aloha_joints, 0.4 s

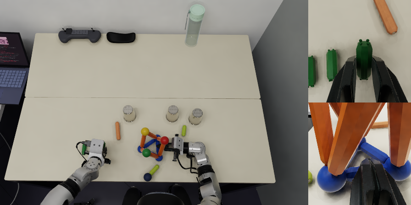R joints -33 -19 19 37 17 -17 72, 286 -19 33, 13 98 -16, 99 -13 2, 0. L joints -18 93 -42 -24 -92 15 21, 285 217 50, 69 -9 -72, -19 -98 -5, 17. Camera 39 2 1020, 42 -1 -91, -4 -100 -1
[-0.318, 1.631, -0.737, -0.413, -1.604, 0.266, 0.367, 0.20, -0.582, -0.336, 0.336, 0.641, 0.302, -0.289, 1.252, 0.00]

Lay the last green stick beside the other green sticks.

[-0.336, 1.449, -0.637, -0.237, -1.716, 0.513, 0.450, 0.16, -0.574, -0.336, 0.339, 0.645, 0.304, -0.272, 1.252, 0.00]
